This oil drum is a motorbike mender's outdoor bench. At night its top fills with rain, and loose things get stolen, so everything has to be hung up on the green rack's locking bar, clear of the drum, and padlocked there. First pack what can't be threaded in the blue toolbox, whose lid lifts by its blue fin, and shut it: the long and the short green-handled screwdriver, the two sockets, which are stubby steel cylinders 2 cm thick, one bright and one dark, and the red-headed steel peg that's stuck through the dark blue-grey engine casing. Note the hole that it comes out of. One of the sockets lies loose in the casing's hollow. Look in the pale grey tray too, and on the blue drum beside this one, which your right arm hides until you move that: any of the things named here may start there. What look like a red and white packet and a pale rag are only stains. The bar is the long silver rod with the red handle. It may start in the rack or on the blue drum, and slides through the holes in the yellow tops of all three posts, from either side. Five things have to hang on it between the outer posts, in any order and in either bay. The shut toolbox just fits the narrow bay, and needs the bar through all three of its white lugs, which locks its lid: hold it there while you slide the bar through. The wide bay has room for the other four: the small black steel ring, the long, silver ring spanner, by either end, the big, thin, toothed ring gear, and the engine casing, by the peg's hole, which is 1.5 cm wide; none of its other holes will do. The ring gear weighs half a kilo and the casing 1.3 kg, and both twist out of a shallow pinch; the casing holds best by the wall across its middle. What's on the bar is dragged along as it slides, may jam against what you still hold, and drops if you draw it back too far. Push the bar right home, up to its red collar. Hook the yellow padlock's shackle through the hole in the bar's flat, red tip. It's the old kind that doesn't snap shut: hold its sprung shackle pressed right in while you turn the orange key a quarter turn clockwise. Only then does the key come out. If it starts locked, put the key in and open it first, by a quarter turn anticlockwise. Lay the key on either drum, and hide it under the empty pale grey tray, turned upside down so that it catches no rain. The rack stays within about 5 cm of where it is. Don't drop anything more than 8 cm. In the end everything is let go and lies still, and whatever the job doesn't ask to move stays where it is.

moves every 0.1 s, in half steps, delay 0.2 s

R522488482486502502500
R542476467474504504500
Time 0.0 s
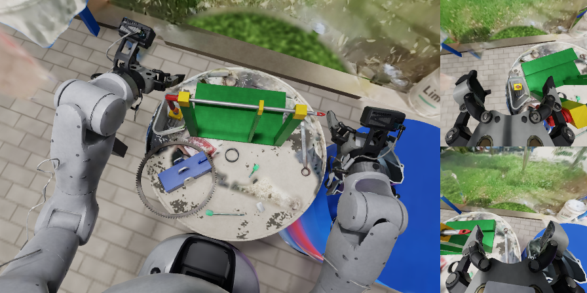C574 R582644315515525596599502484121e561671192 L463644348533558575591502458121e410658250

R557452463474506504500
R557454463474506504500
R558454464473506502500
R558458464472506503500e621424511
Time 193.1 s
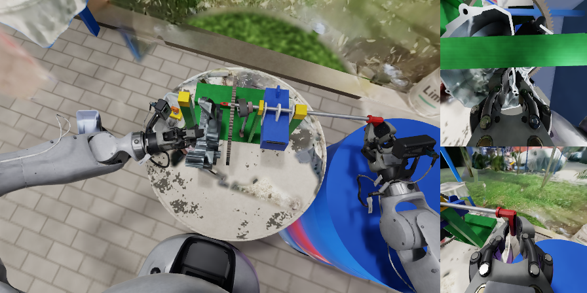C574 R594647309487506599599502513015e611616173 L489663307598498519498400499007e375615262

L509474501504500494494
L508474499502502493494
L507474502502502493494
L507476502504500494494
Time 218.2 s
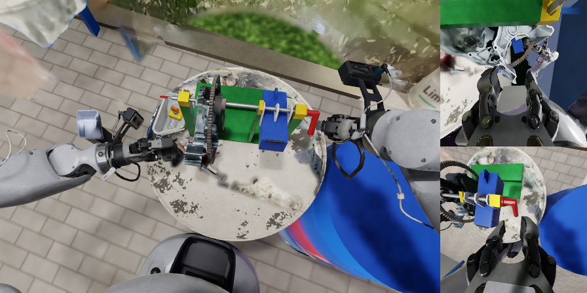C574 R558636302480588543597523499031e606599207 L471655297598498519498400498050e362606246

hold
hold
hold
hold
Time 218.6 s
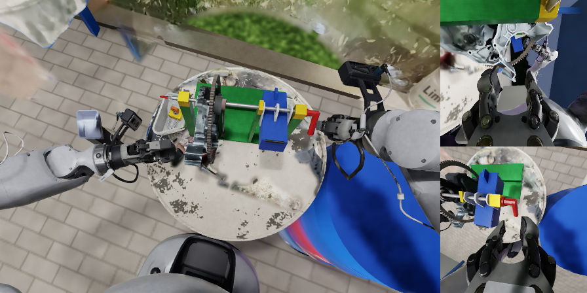C574 R558636302480588543597523499031e606599207 L471654296598498519498400498050e361606245

hold
hold
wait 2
L495502516490496509472
L490506533479492519472
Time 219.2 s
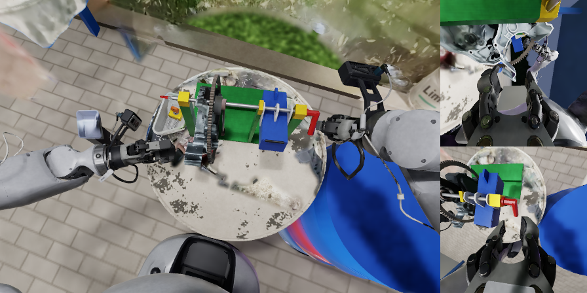C574 R558636302480588543597523499031e606599207 L470655296598498519498400498050e361605245

L488498542478492522482
L490496541478492524500
L490496541478492524500
L490496541480494521500
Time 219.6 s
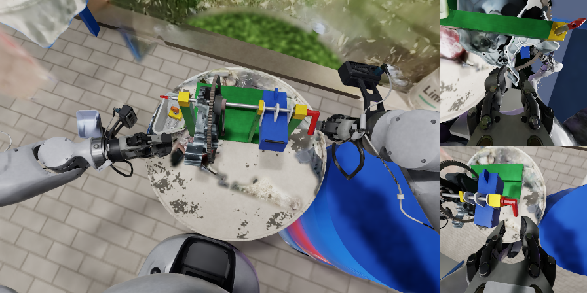C574 R558636302480588543597523499031e606599207 L468658303595519524516403517022e360603243

L488496542480494521500
L489498544478492522500
L493496542478492522500
L491496543478492522500
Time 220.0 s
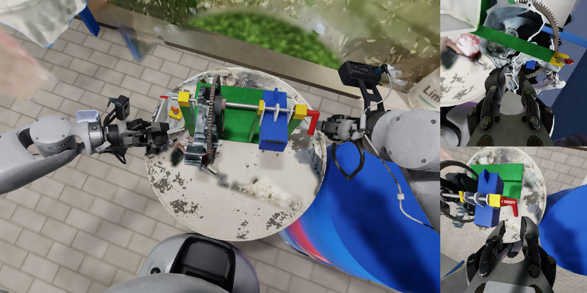C574 R558636302480588543597523499031e606599207 L465660311589540523531412535022e360601243

L491496543478492522500
L491496545478492524500
L493496544478494524500
L493496544480494521500
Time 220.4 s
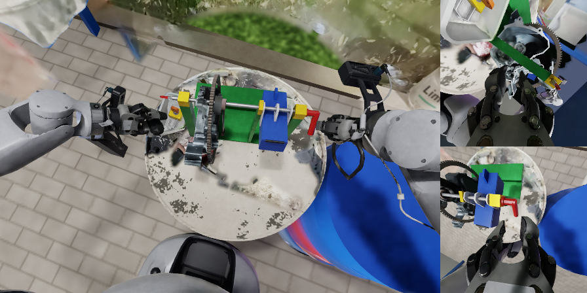C574 R558636302480588543597523499031e606599207 L462662318578560519543427553022e363601249

L491498545480492521500
L491498543478490524500
L493500542478490524500
L495504542480490523500
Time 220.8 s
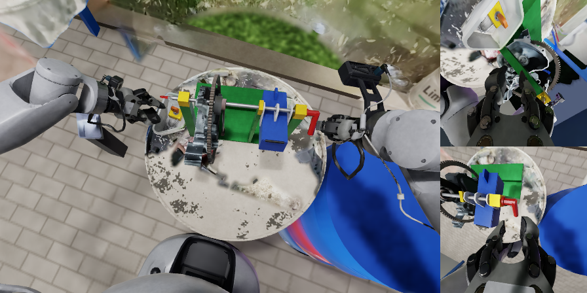C574 R558636302480588543597523499031e606599207 L459663326565576511551447567022e370600258

L493512538483488525500
L492516534483486525500
L485520530484484528500
L479524532487482532500
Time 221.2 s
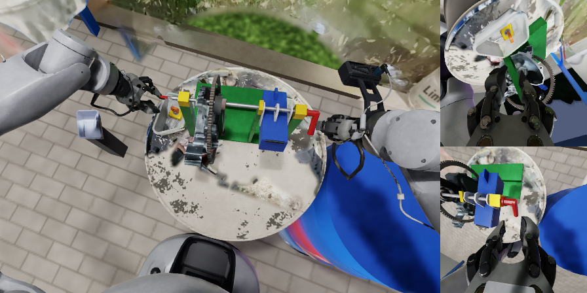C574 R558636302480588543597523499031e606599207 L458666333550586503552467579022e380595267

L480528528487482532500
L480532523489482531500e591444534
L480534523491482530500
L482534523491482530500
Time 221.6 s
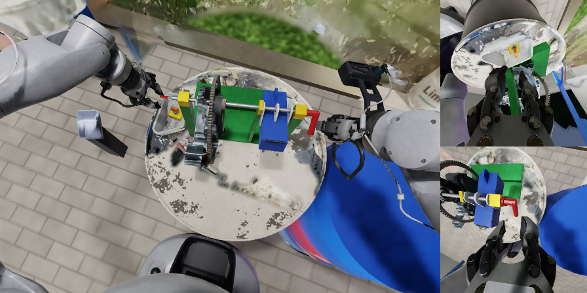C574 R558636302480588543597523499031e606599207 L454673337531595499545486588022e396583275

L504536513492486526500e606482522
L519532506494490521500e590496517
L521526501496494514500
L518522496498498507500
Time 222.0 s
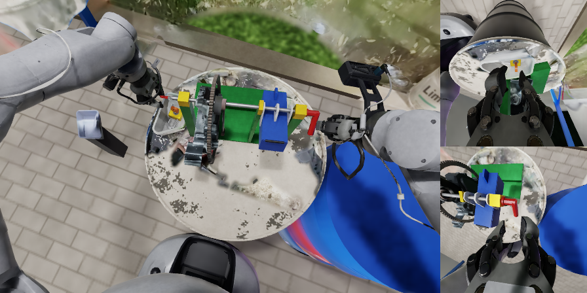C574 R558636302480588543597523499031e606599207 L455680340515599496536499593022e413579280

L519514494
L520508496
L517506494
L515506495
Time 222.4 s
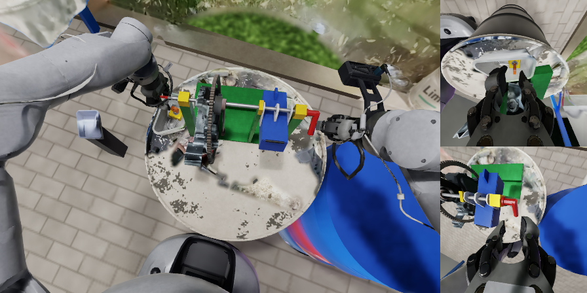C574 R558636302480588543597523499031e606599207 L458683339512599495535500594022e421579281

L515506495e523494499
L515506495e525494498
L514504498
L510500499
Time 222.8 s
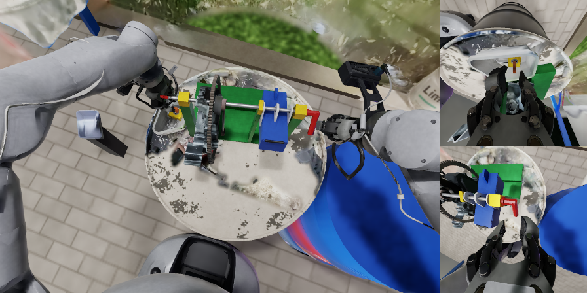C574 R558636302480588543597523499031e606599207 L461685338512599495535501594022e423579281

L504498501
hold
hold
L505512503
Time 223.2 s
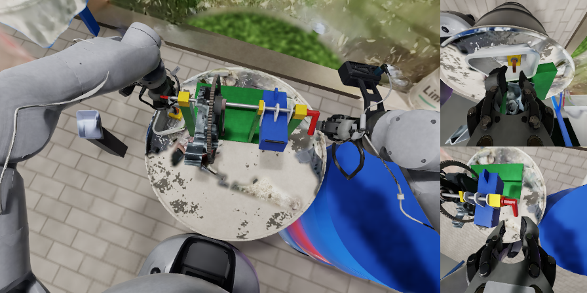C574 R558636302480588543597523499031e606599207 L462685338512599495536501593022e425580281

L508524504
L509528501
L508514499
L506510500
L506512500
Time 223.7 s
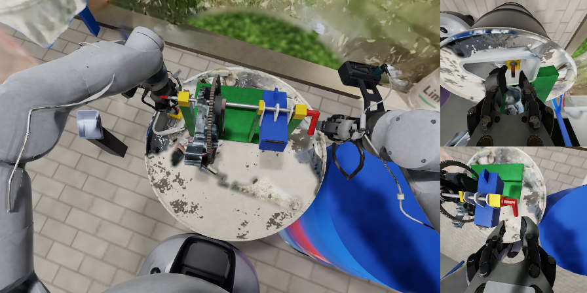C574 R558636302480588543597523499031e606599207 L462689339511599495535501594022e426582282

L506516498
L506514498
L506512500
L508512499
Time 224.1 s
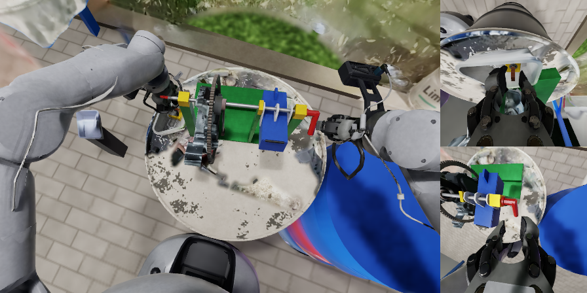C574 R558636302480588543597523499031e606599207 L462692339511599495535501594022e427584282

L506508500
L506502498
L504498501
L504498501
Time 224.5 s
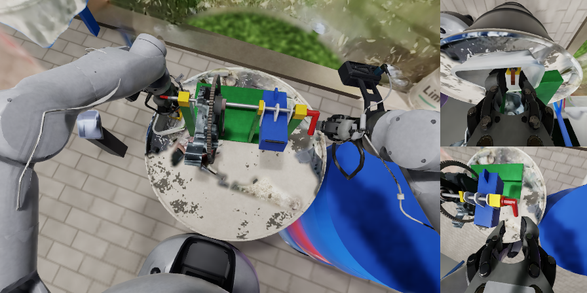C574 R558636302480588543597523499031e606599207 L463694338511599495535501594022e427586282

L504498501
L504498501
L504498501
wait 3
L501500497500500500478
L502500499500500500478
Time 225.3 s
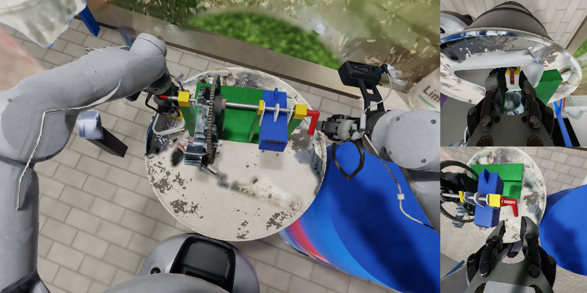C574 R558636302480588543597523499031e606599207 L463694339512599495535500594022e427586282

L500500500500500500490
L500500500500500500493
L500500500500500500493
L500500500500500500493
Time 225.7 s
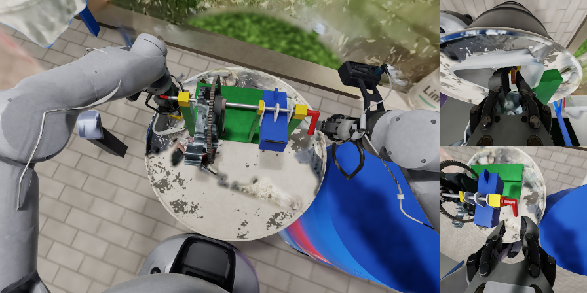C574 R558636302480588543597523499031e606599207 L463694339512599495536500593008e427584282

L494470502
L489440504
L478424511
L470426512
L460434513
L453440517
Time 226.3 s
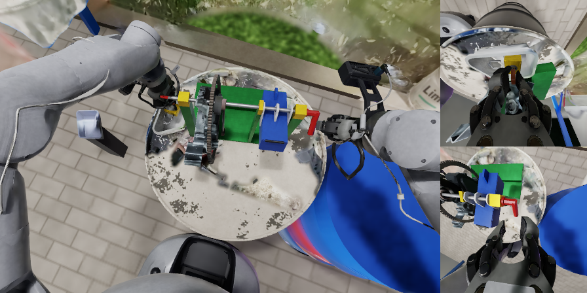C574 R558636302480588543597523499031e606599207 L460681339511599494536501593008e425577280

L463466514
L480488509
hold
hold
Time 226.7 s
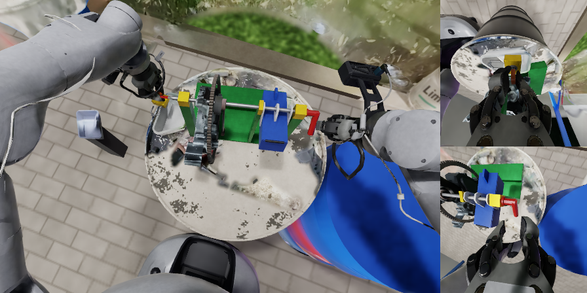C574 R558636302480588543597523499031e606599207 L454674341512599495536501593008e426571278

hold
hold
R500500500500500500540 L494494502515506495493
R500500500500500500540 L489488504529512493493
R500500500500500500540 L480484498531514492493
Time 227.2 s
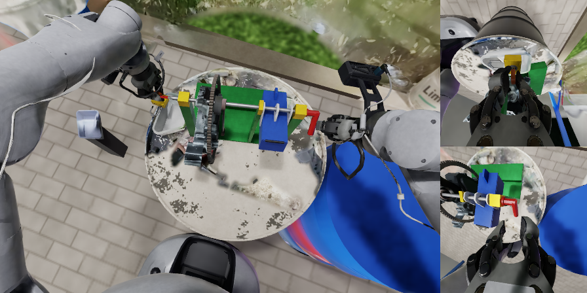C574 R558636302480588543597523499044e606599207 L454674342513599500538495592008e424569277

R500500500500500500529 L484484497530516490493
R500500500500500500517 L482484495530516490493
R500500500500500500506 L482486495530514490493
Re501484496 L482486495530514490493
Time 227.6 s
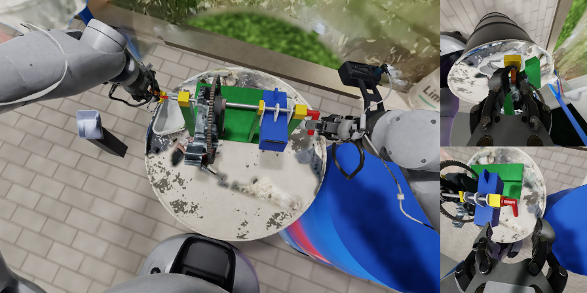C574 R558636302480588543597523499091e606598207 L451671343521595522547471583008e415560272

Re501482496 L482486497530514490493
R503498501 L482486497532514490493
L482488497532514490493
L482490497530514490493
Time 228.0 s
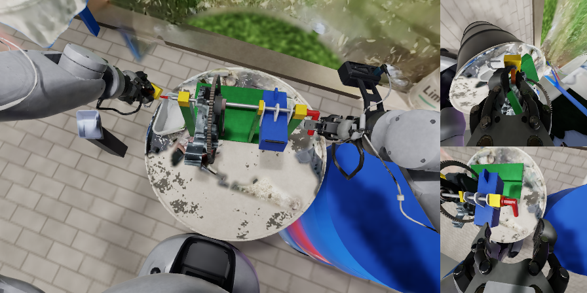C574 R558636302480588543597523499092e606596206 L448667343532585541553448567008e406557267

L482488497531514492493
L483490499530512490493
L485490499532510490493
L485492499532510490493
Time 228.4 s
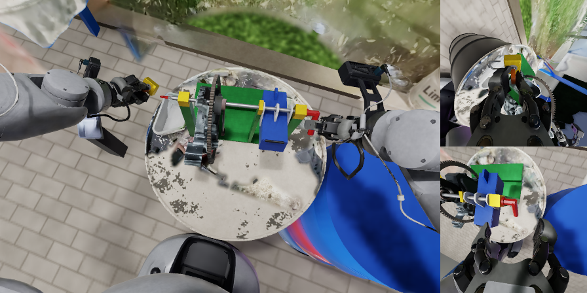C574 R558636302480588543597523499092e606596206 L446664343543571556555430546008e397557264

L486496496532510488493e460532500
Re501486496 L485500499532506488493e461538504
Re501486496 L486502496531504486493
R504498501 L491502497531504486493
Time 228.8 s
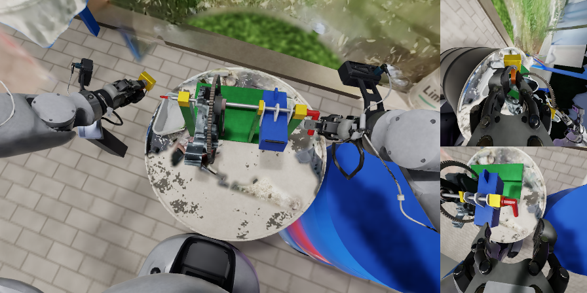C574 R558636302479588543597523499092e606596206 L444661344553550568551417521008e392562264

L491504497531504486493
R484496501505492496500 L491504499531502486493e458570507
R466492505510486491500 L493506498531500486493e445582499
R455490504510482486500 L492500502532498481493
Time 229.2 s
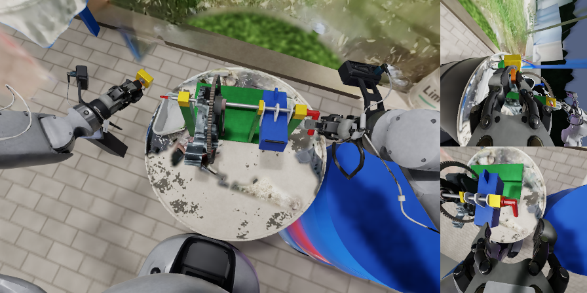C574 R558636303480587544598522501092e606594207 L443660343561526575542409497008e387573267

R455488504510480486500 L496502501532500481493
R455488504511480488500 L496506499532500483493e470594497
R457488503511482488500 L496508499532500483493e467600490
R457490503510480486500 L488502502532496481493
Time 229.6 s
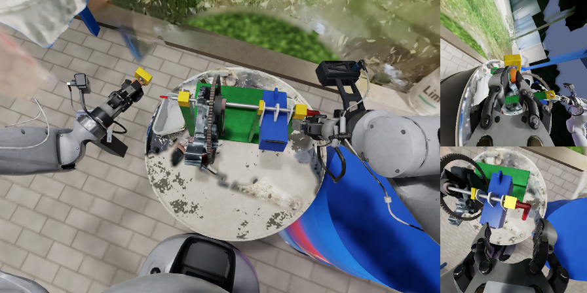C574 R549633304482585549598512515092e604592209 L444659343564499577530409473008e382589268

R455490504510480486500 L493504498532498483493
R455490504510482486500 L496502493534502489493
R455488504511482488500 L498502492535502493493e498582486
R455488504511480488500 L495498491534502495493e496578480
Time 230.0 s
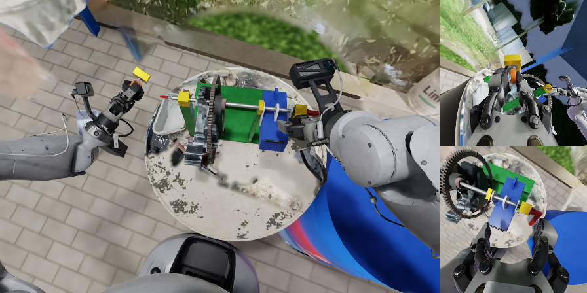C574 R541631305483583553596501528092e602590213 L443658342562472573520416450008e380606267

R457490503510480486500 L491494490535502497493
R455490504510482486500 L492490490536502501493
R455490504511482488500 L499490485537502505493
R454492502509480489500 L499488484536504507493e493560466
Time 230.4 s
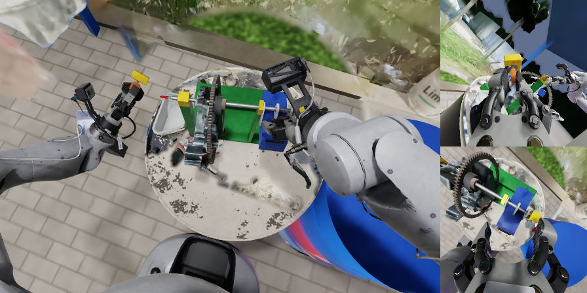C574 R532629306484581557591490541092e599588217 L443656339564453561517432429008e380620265

R454494502508480487500 L491486484536502507493
R455496504510482486500 L487484485535500512493
R454496502510482486500e482500523 L493484483533500512493
R454498502510480486500e482504523 L494484483533502512493
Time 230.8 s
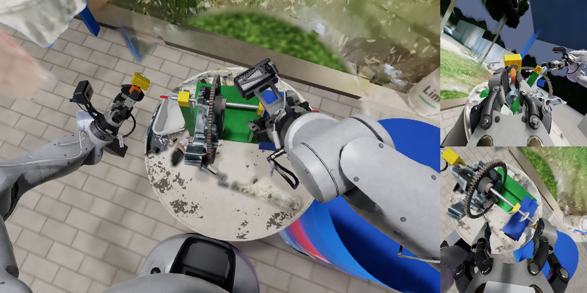C574 R523627307483578560583479551092e596586221 L444653335571444543517454413008e380629260

R450502501509480489500 L493484485534500514493
R452504501509480489500 L492484488534500514493
R452504501511480488500 L496484487533500517493
R453504503511482488500 L493484492532498515493
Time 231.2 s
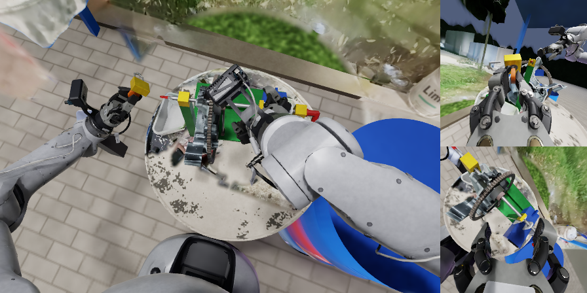C574 R514627308481575564573467560092e592585225 L445651330579445526518480404008e380636255

R452506501510482486500 L494486489531500519493e504526480
R452508501510480486500 L492486494531498517493
R452510501511480488500 L496488493531498519493
R454510500511482488500 L500488494530500520493
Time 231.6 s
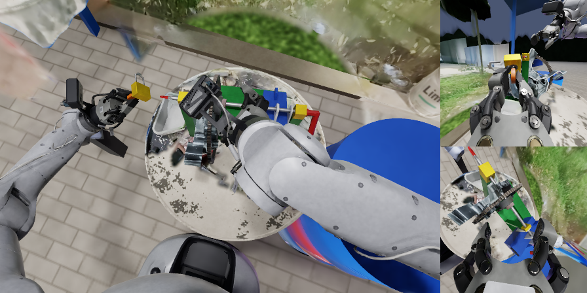C574 R505628309479571567561456566092e587584229 L445649327587453513518505402008e381639252

R451512499508482487500 L500490494528502522493
R451512499510480486500e472508524 L501490496531500524493
R453512503510482486500e472510524 L503490495531500524493
R452516501509482489500 L503492495529500524493
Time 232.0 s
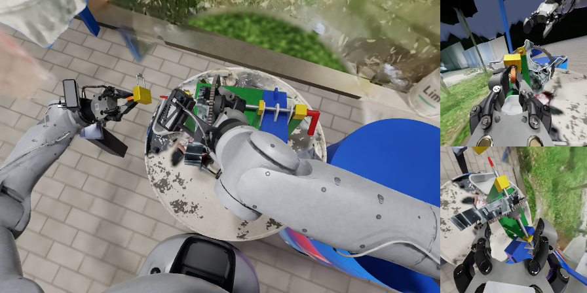C574 R495629309477568570547445569092e582583233 L446648326594467504515529406008e378637252

R450514501509482489500 L501492496529498524493
R452516501508482487500 L503492495527498525493
R452514501510482486500 L502494493528500527493e471460495
R452512501511482488500 L502494493530500526493e473460494
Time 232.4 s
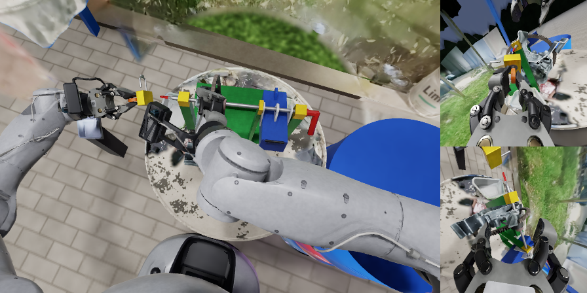C574 R486632310473565571533437570092e576583237 L447648325599485500508550414008e374631252

R452512501511480488500 L503494495528500527493
R454512502508482487500 L506494494527500525493
R461510502509484489500 L504492494526500521493
R471506501506490494500e482510510 L503494495517500513493
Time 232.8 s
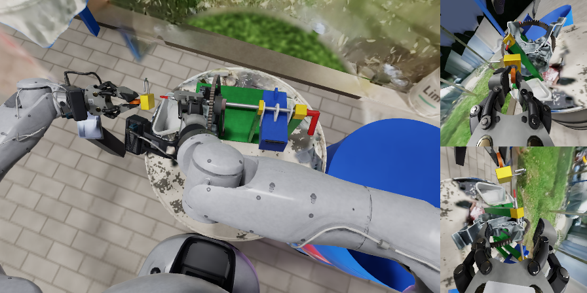C574 R476634310470563572517430569092e570583240 L448648324600504499496567426008e369625250

R483510506503494495500e487514511 L509494495508500506493
R484512509 L516496497
R487512511502498499500 L518498496503500501493
R488512508 L516498497
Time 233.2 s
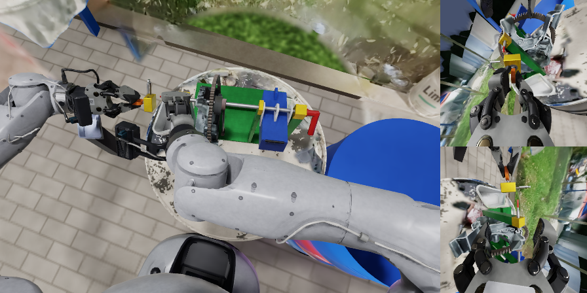C574 R472636312468561572511427567092e566584242 L450648323599511500492572431008e367622249

R490512508501498497500 L513496496503500501493
R490510508 L512496498
R492510507 L511496496
R494508506500498500500 L510498497503500501493
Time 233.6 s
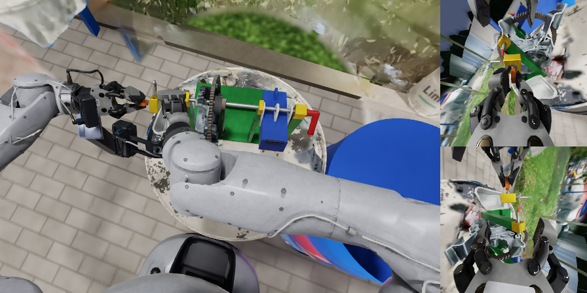C574 R470637313468561572509426566092e564585243 L453648323599513500491573432008e367622249

R495506504 L506498498
R499504503
hold
hold
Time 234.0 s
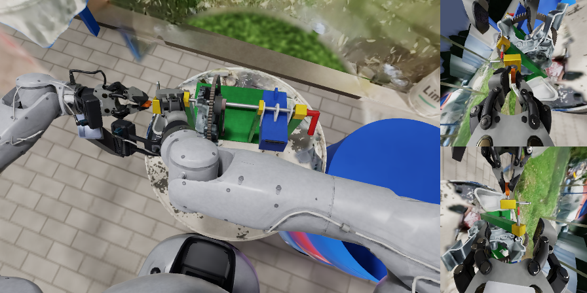C574 R469638314467561572508426566092e563585244 L455648322599513500490573433008e367622249

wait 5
L506498500503500495493
L511496501507500489493
L510500499503500491493
L510504499
L513502500
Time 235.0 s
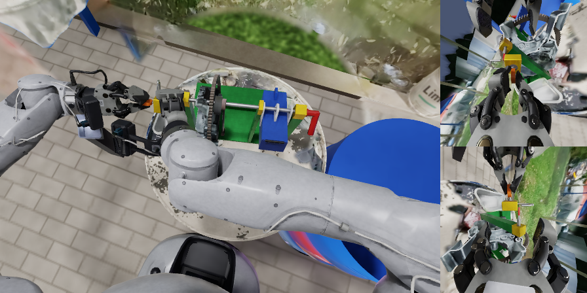C574 R469639314467561572508426566092e563585244 L456647322600509501494576436008e368623249

L510500499
L510498499
L515500499
L512500498
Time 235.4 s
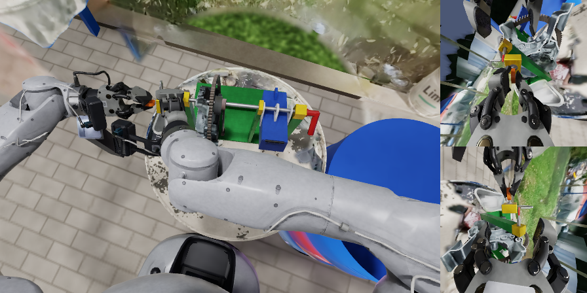C574 R469639314467561572508426566092e563585244 L457647323600508501494576435008e368624249

L508498498
L506500500
L506502498
L503502497
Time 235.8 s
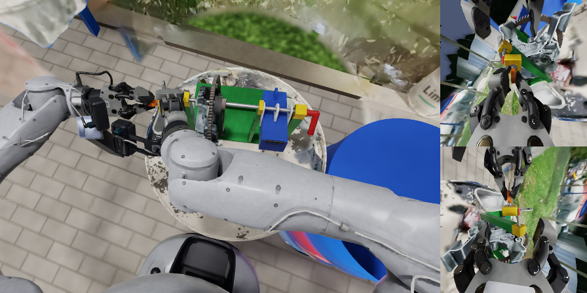C574 R469639314467561572508426566092e563585244 L459647322600508501495576435008e369625249

L501504497
L501506497
L501504496
L500504494
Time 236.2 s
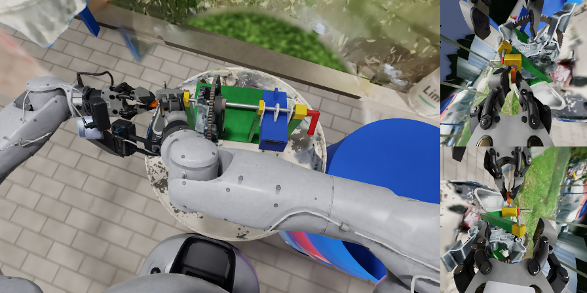C574 R469639314467561572508426566092e563585244 L459648322600508501495576436008e369625249

L501504496
L501506497
L501506497
L501506496
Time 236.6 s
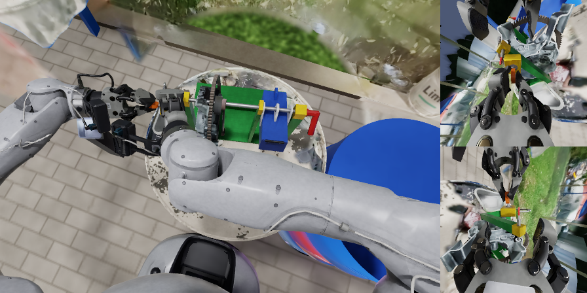C574 R469639314467561572508426566092e563585244 L459648321600508501495576435008e369625249

L501504496
hold
hold
hold
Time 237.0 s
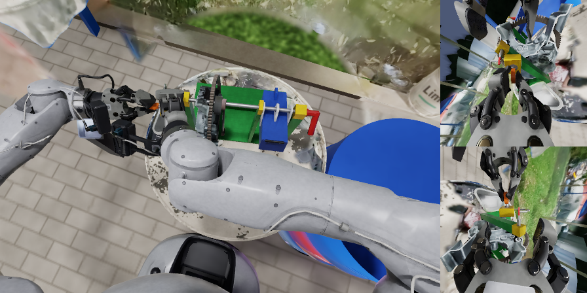C574 R469639314467561572508426566092e562586244 L459649321600508501495576435008e368625249

R494510513
R487522525
R490518516
R492518513
R491516518497500499500
R491520518
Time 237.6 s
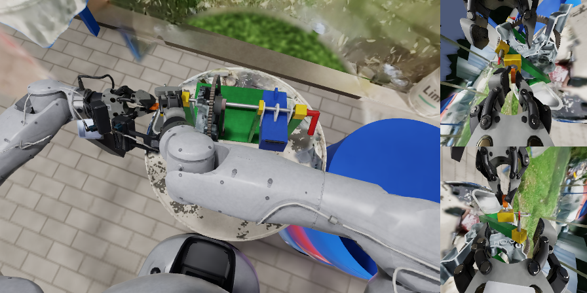C574 R467642318467561572508426566092e560588245 L459649321600508501495576435008e368625249

R493510511
R494510508
R495508510
R495510510
